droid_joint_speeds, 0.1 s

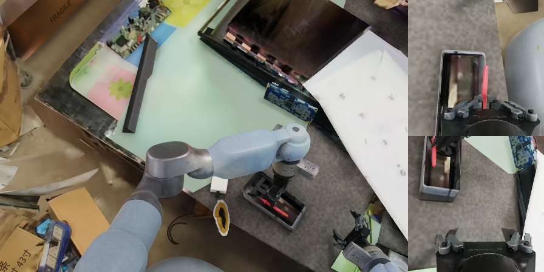R joints 20 37 -101 97 33 -12 7, 489 -176 421, 50 37 -78, 86 -10 50, 76. L joints 9 -77 38 -54 15 32 86, 426 24 372, -37 -18 -91, -93 8 36, 10. Camera 100 73 1669, 29 19 -94, 56 -83 0

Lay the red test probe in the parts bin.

[0.00, 0.00, 0.00, 0.00, 0.00, 0.00, 0.00, 0.27, 0.02, -0.03, 0.02, 0.06, 0.00, -0.02, -0.05, 1.00]
